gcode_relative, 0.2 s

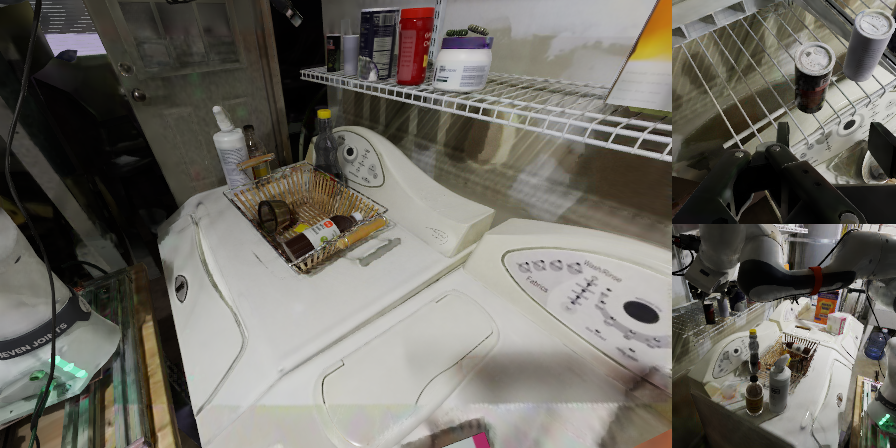R 717 254 430, 57 -32 -75, -54 -84 -6, 60. Camera 274 -544 437, 44 66 -60, 81 -58 -4

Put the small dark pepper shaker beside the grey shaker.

M2
